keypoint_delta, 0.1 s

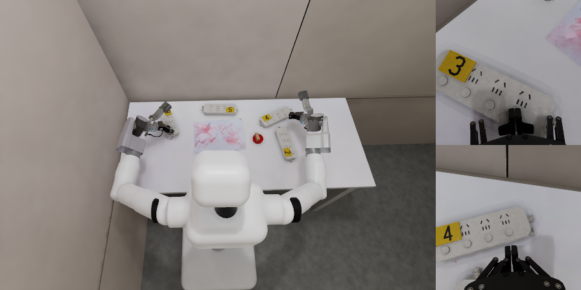R 437 1151 803, -18 71 69, 97 0 25, 0. L -276 1208 740, 36 81 45, 78 1 -63, 0. Camera 1250, 1 89 46, 100 -1 0

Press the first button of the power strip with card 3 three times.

R500500500
